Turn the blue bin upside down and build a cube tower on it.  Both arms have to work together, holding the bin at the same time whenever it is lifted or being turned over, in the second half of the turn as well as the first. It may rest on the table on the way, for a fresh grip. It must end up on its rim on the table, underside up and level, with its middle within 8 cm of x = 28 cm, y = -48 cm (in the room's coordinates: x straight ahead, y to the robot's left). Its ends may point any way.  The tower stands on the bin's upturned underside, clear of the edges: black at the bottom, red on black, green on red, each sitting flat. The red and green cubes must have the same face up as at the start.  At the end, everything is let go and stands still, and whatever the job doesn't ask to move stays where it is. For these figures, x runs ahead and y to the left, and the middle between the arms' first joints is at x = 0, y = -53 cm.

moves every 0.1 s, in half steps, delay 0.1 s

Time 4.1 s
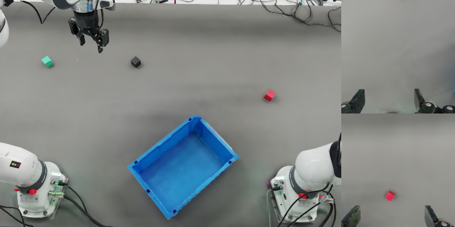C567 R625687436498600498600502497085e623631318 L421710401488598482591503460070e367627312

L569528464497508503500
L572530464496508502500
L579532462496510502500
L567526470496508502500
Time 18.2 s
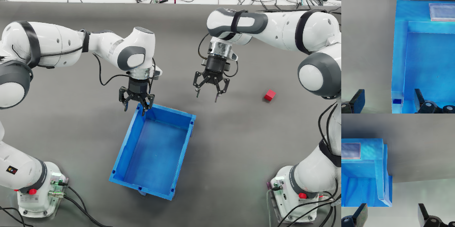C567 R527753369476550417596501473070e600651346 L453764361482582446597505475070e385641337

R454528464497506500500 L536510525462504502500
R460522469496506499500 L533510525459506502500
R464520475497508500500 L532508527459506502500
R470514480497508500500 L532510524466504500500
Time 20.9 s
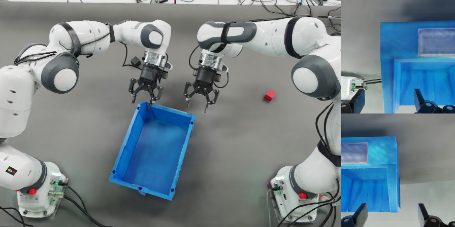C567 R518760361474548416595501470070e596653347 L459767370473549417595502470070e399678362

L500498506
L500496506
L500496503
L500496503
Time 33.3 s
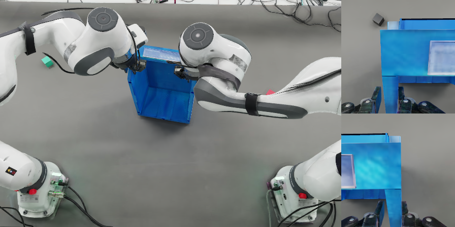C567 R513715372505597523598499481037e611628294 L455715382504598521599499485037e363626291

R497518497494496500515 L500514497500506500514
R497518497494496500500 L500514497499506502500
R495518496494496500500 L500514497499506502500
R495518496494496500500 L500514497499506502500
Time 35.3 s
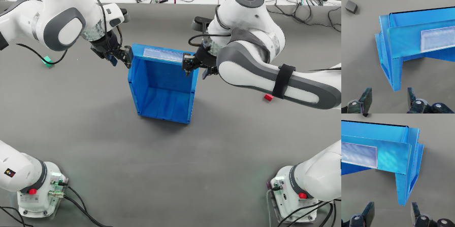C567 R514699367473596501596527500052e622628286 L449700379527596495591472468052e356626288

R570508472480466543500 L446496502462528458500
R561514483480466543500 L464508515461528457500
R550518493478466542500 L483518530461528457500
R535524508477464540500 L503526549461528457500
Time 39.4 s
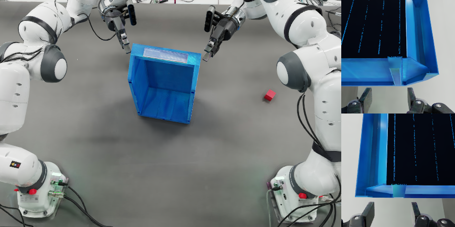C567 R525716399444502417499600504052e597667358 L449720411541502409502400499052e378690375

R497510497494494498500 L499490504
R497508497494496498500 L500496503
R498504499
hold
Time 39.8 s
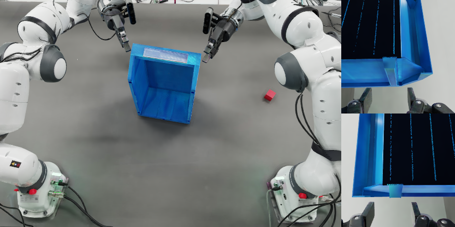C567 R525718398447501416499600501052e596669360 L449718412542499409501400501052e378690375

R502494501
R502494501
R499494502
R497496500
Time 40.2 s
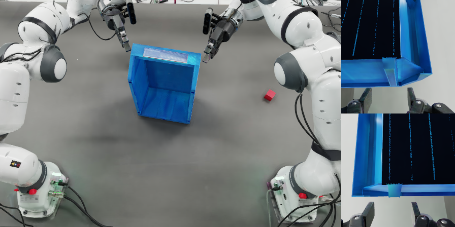C567 R525718398447501415500600501052e596670360 L449718412542499409500400501052e378691375

R498496499
hold
hold
hold
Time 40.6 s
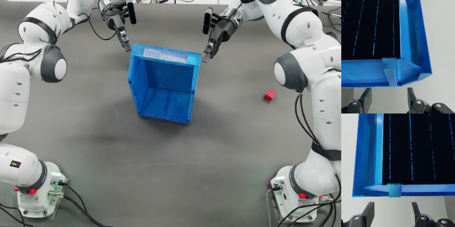C567 R525717398447500415500600501052e596670360 L450718412542499409500400501052e378691375

hold
R497498495 L504500495
R495500491 L508502491
R490502478 L518504481
R484506469 L526506472
R475508461 L535508464
R471508457 L539506460
R471506460 L535502461
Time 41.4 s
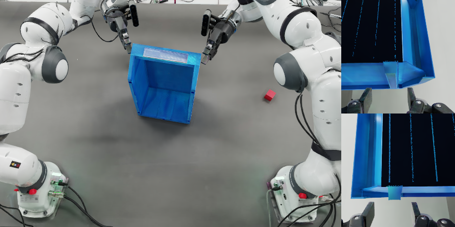C567 R523718396448498415499600499052e595669360 L453719409540498409501400503052e380690375

R474502465 L527500465504496498500
R480498471506504500500 L520498470506496500500
R485498474506504500500 L515500473506496500500
R486498476506506500500 L513504475506496500500
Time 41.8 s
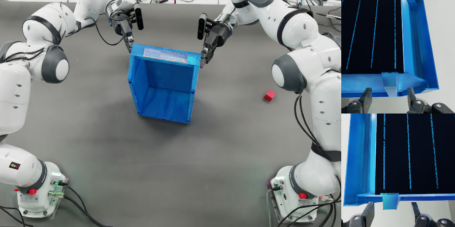C567 R520719393449498414500600498052e594669359 L457719406540497409501400504052e382687373

R490498478506506500500 L509506476507496498500
R491500479506506500500 L511508475507496498500
R491498479506506500500 L511506475508496499500
R493500481506506500500 L508506478508496499500
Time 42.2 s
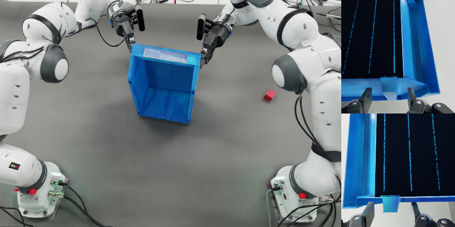C567 R519719393449498414500600498052e594668358 L459719404541496409501400504052e382685372

R493500481506504500500 L505506481508498499500
R494500482504504501460 L501506483508498499460
R494500482504504501460 L499508486507498501460
R494500482506504500460 L497508487507498501460
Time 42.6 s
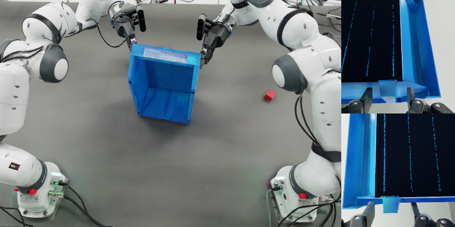C567 R519719392449498414500600498043e594668358 L459718404541496409500400504042e382683372

R496500483506504500464 L497508487507498501465
R496500483506504500479 L497506487508498499480
R496502483506504500482 L497506487508498499482
R496502483506504500482 L497506487508498499482
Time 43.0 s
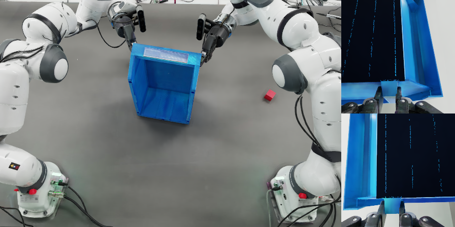C567 R519718392449498414500600498018e594668358 L460719404541496409501400504019e382683372

R496502483506504500482 L497506487508498499482
R496502483506504500490 L497506487508498499490
R496502483506504500490 L497506487508498499490
R496502483506504500490 L497506487508498499490
R497502485506504500490 L500504487507498501490
R500504487 L502504488
R501506490 L503506490
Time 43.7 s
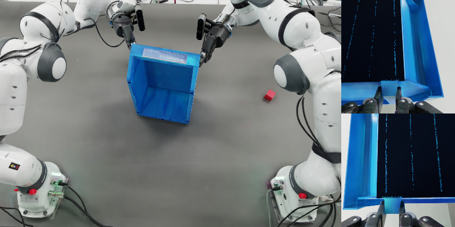C567 R518718391447500415499600500018e594665356 L459718403542500409500400500019e382680371

R502506491 L503508490
R504508493 L503508490
R502508494 L503508490
R502506494 L504508493
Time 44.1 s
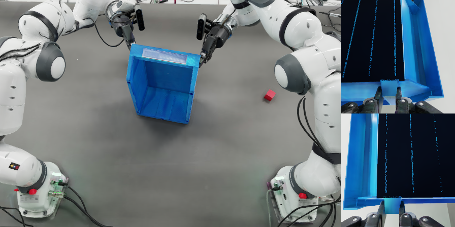C567 R518718391446500416499600501018e594664356 L459718403543500410500400500019e382679371

R504506495 L504508493
R504506495 L504508493
R504506495 L504508493
R504506495 L504508493
R504506495 L504508493
R503506497 L504508493
R503506497 L502506494
R501506498 L501504496
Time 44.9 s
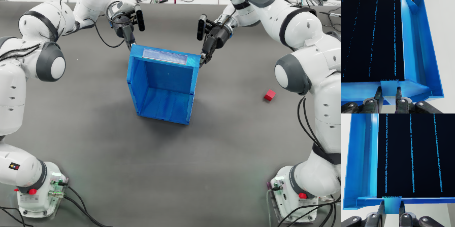C567 R518718390446500416500600501018e594664355 L459719402543500410500400500019e382679370

R500504500 L501504496
R500504500 L500504497
R500504500
R498492490504498498490 L497492487503502500490
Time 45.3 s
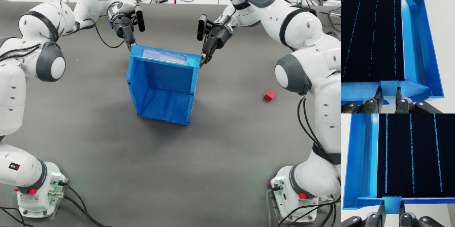C567 R518718390446500416499600501018e594664355 L459719402543500410500400500019e382678370

R497482479507498498490 L497480479506502500490
R492460454519500495490 L493458452517502499490
R488438430529500493490 L490436431527502496490
R485430412538502492490 L488428414536502494490
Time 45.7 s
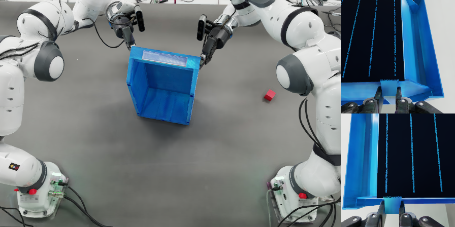C567 R518716387447506415500600507018e594658350 L459717399542505409499400494019e382671366

R484428401542502491490 L487426403542500493490
R488442412536504491490 L490440416535500495490
R488462412539504491490 L493460415538500492490
R489480413542506491490 L493480418540500492490
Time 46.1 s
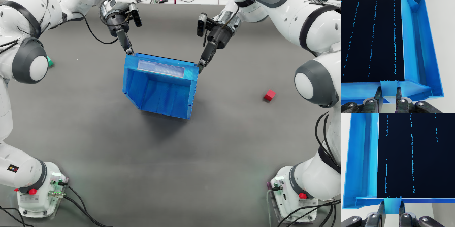C567 R516708376447524419504597526018e598644336 L457709389540521411495403475019e380654355

R490500419547506490490 L494500427547500490490
R489506420551508488490 L494506430550502490490
R488514430554508488490 L493512440551502488490
R486520436554508488490 L491518448553504487490
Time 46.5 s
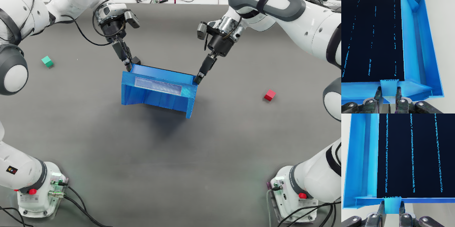C567 R514710363447549430511585552018e606633317 L455710378540543419489414449019e376639337

R485530446554508488490 L491530458553504487490
R484540453553508487490 L490540465551504486490
R484550460554508485490 L488552471553504484490
R484558463554508485490 L488560474551504483490
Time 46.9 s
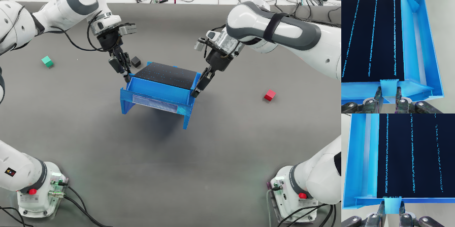C567 R512719356449569449518566573018e615628303 L454718372541561432482433428018e371631323

R481564466551508486490 L485566477550504484490
R482566469550506487490 L484568479547502484490
R484546479539504488490 L487548484537502487490
R486546483536504488490 L487548487536500488490
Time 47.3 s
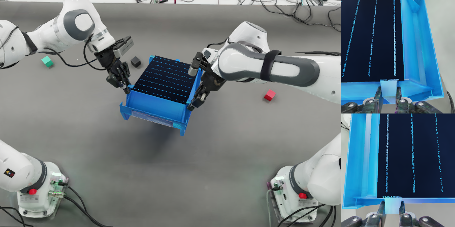C567 R509732350453583470524544586018e619627295 L451732368544574448475455415018e366627312

R487548484536504488490 L489550488534500487490
R489548485535504490490 L491550489533498486490
R487556478535504490490 L490556484531498484490
R486560476533502489490 L488560480531498484490
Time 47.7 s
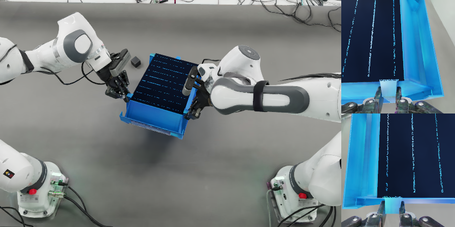C567 R508742346457589486527527592018e618627292 L450742365546579461471472409018e364626305

R485556480530502489490 L486556483529496488490
R483564480530502489490 L483558480529496488490
R480572480529504490490 L481562482529496488490
R482572485523504491490 L482556485525496489490
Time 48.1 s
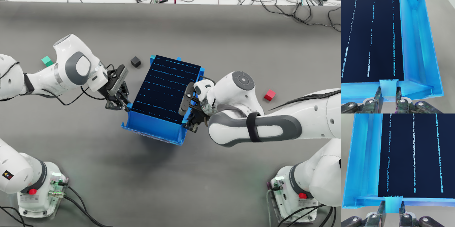C567 R506752342461592503527509596018e614628292 L449753360551582473469489406018e362626301

R483568486518504491490 L483552489521496491490
R487558497511504493490 L487540497512494495490
R494550508507504495490 L492532506509494495490
R498546514 L498528514504494495490
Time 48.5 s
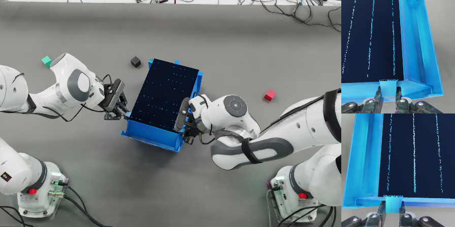C567 R504760337463592511527499596018e608628294 L447761356553583481468498405018e363626300

R503544515498506496490 L503528518501494496490
R506540515495506496490 L505526519500494497490
R507536514494508495490 L507524519497494497490
R507528514494508495490 L509518521498494499490
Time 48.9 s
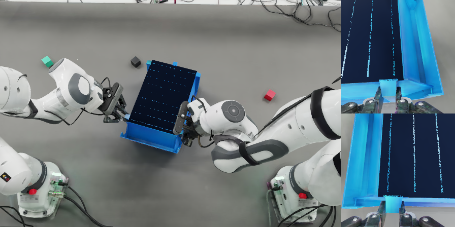C567 R503764338463592512526498597018e605629297 L446764356554582482468500405018e364626301

R508522515494508495490 L509512523498494499490
R508520515494508495490 L509510523498494499490
R508520515494508495490 L509508523497492497490
R508520515494508495534 L509508523497492497534
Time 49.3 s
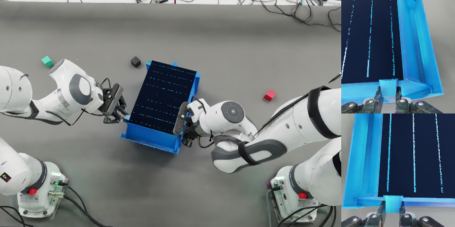C567 R503764338463592512526498597018e604629298 L446765355554582482468500405018e364626302

R508520515494508495534 L509508523497492497534
R508520515494508495534 L509508523497494497534
R498514514495506496524 L515506520495494496523
R486506507496504499513 L520500517495494496512
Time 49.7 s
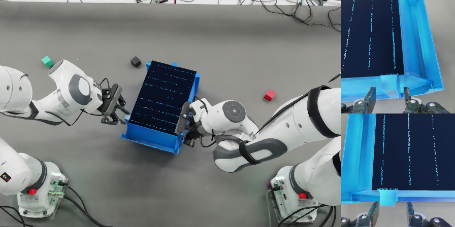C567 R507766340465593513528497596051e604629298 L444766357553583483469500405052e365626302

R480502499 L524498515495494496500
R478502495 L527494515497496495500
R478502495 L528494513497496495500
R477502496 L528494513497496495500
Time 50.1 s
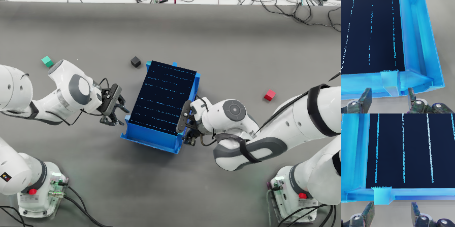C567 R507767340465593513528497596052e604629298 L443767357553583483469500405052e365626303

R478502498 L528494513497496495500
R478502498 L528494513497496495500
R478502498 L528494513497494495500
R484494494 L521488515495494496500
R491488492 L516482516495496496500
R506472490494502500512 L500466521495496496512
R522456487496502502512 L485450527495496496512
R543442502497502500512 L477440543494490500511
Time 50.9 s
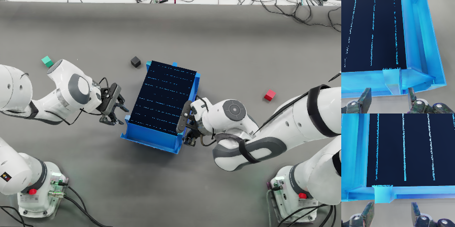C567 R508767340466593511530499596064e605629297 L442766359553583484469501405064e364626302

R563432511498502499500 L472436555493482502500
R558442509 L484444541492484501500
R562454526500504497500 L496464549491480505500
R564470538498506496500 L505482559489476509500
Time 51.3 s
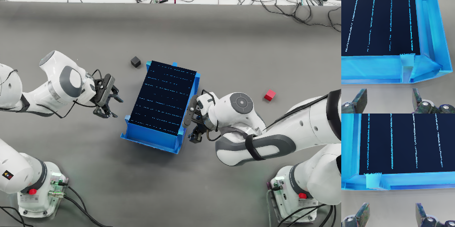C567 R515761342468594512531499595064e612628292 L436761366552584487475500403064e361626300

R569482552495506493500 L511494574488470514500
R574490564495506493500 L518506591490468515500
R573494569495506493500 L522520599490466518500
R571498568495506493500 L526532603489466519500
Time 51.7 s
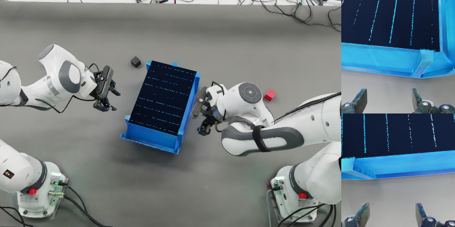C567 R526761351472595511536500593064e616627290 L435761375548587492488498401064e363626303

R554494548497504495500 L529532584490472515500
R555496546498504493500 L532534584488472514500
R557498547498504493500 L532534587490470515500
R566502555496504492500 L533532595489468517500
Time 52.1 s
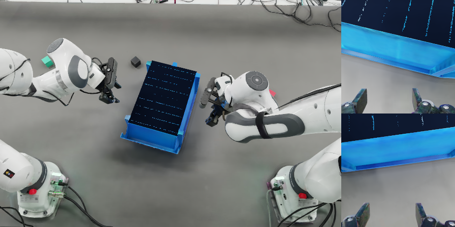C567 R534763359475596510540501592064e616627292 L435765384542591496500495400064e367627310

R555500546498502493500 L533526582491472514500
R560502547496502492500 L533526585490472512500
R561504549495502493500 L531528591491470514500
R567508554494504492500 L529530600492466516500
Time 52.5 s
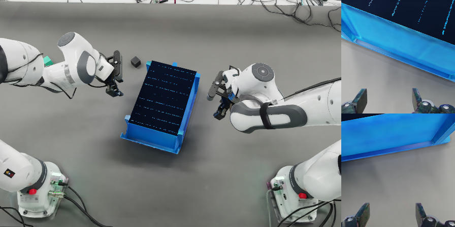C567 R545765366480598509544501590064e617627293 L437769395535594498514493401064e373630320

R554506548495502493500 L526526587491470514500
R555508549495502493500 L526528590491470514500
R557510550496502492500 L528528591491470514500
R563514555495504491500 L531528597492466516500
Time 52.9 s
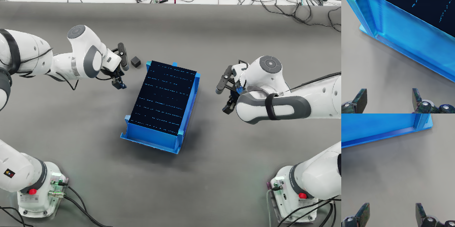C567 R555766373484598508547501588064e618627294 L438772406528596501527493404064e377634327

R553512549495502493500 L531524581491472514500
R554514551494504492500 L532522584490472515500
R557514553494504492500 L529522587489470517500
R566514558494504492500 L528520597489466519500
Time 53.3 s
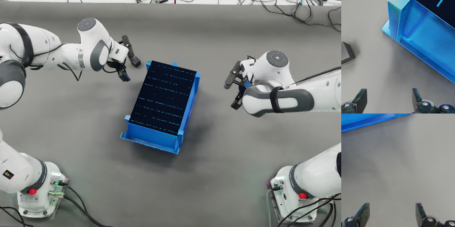C567 R565768378488599507551500586064e618627297 L440774417522598503539494408064e382638334

R553512552495504493500 L526518584492470516500
R559512552494502492500 L526520587493470518500
R561514551494502492500 L525522589492470519500
R572516555492504491500 L523520595492466522500
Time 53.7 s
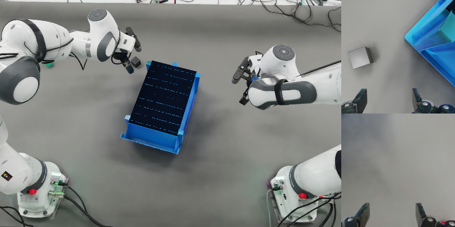C567 R574770383492600505554500584064e618628300 L442775426516599503550494413064e386643339

R560514547494502492500 L522518583493472518500
R564516548494502492500 L520520579493474518500
R568516546495502493500 L516524571494474516500
R577518549494502492500 L515524570495472519500
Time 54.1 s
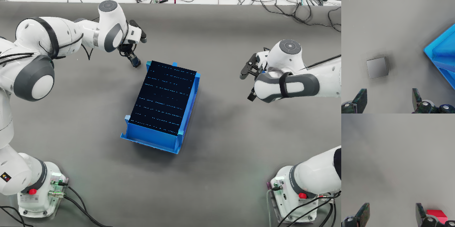C567 R586772388496600503558500582064e618628304 L444777437509600501560496420064e392650344

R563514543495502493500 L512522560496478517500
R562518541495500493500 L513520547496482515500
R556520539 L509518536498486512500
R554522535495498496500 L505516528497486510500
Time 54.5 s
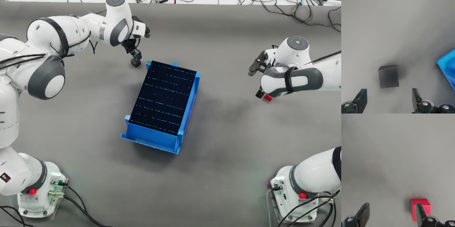C567 R597775392499600502560499580064e619629308 L446779443505600501566497425064e395655348

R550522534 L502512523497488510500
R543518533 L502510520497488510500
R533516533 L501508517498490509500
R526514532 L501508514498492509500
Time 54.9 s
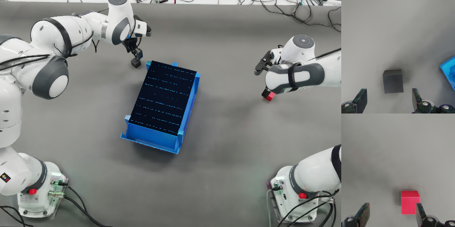C567 R604778393500600499561501580064e619629311 L446779444504600500567497426064e396657349

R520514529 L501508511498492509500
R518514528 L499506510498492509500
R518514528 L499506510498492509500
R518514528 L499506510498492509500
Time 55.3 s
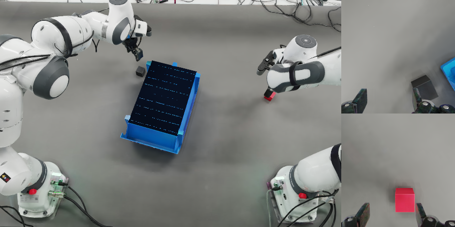C567 R606779394500600499560501580064e619630313 L446780444504600500567498426064e397657349

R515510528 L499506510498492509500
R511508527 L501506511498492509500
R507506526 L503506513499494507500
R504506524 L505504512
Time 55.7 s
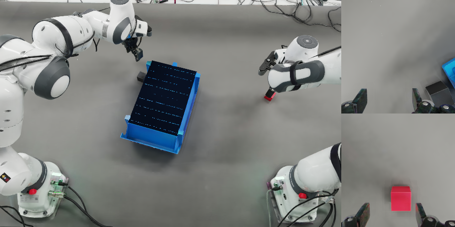C567 R608780395500600499560501580064e619630314 L446780444501600499569499427064e397658350

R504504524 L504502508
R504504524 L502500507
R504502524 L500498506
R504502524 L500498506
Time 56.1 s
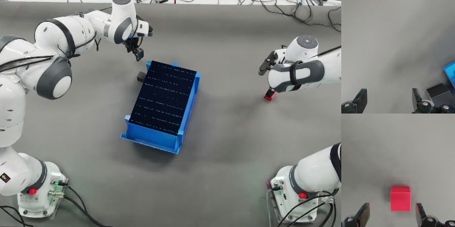C567 R608780395500600499560501580064e619630315 L446780445501600500569499427064e398659350

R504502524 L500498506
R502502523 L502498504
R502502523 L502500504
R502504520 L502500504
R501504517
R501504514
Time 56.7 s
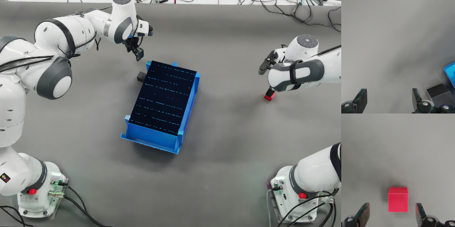C567 R608780396500600500560500580064e619630315 L446780445500600499569499428064e398659350

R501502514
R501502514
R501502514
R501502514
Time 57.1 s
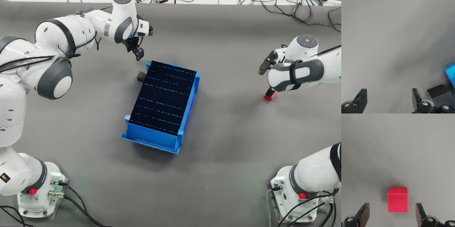C567 R608781396500600500560500580064e619631316 L446780445500600500570500428064e398660350

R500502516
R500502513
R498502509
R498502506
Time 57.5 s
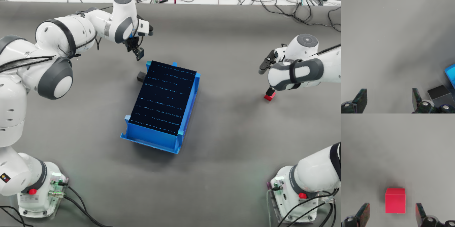C567 R609781397500600500559500581064e619631316 L446780446500600500570500428064e398660351

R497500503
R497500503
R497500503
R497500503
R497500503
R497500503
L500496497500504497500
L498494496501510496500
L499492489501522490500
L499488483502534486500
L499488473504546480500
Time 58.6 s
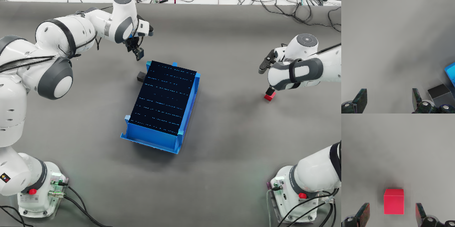C567 R609781398500600500559500581064e619631317 L446780446500600500566500425064e398659351

L500488463502552476500
L499486455502554473500
L500486448502556470500
L504486446500556469500
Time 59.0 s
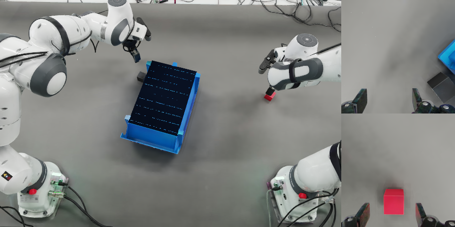C567 R609781398500600500559500581064e619631317 L446781443508600500543496410064e393657351

L507486445500556469500
L508486447503554469500
L511486449503554469500
L513486451504554470500
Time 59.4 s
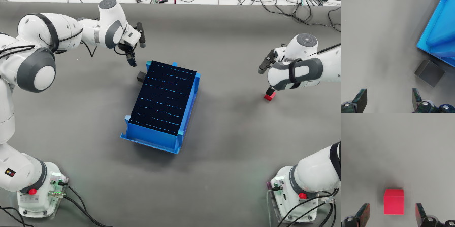C567 R609781398500600500559500581064e619631317 L446782438518598495515492401064e387654352

L513484451504554470500
L513484453504554470500
L514484455504554470500
L515486458505548473500
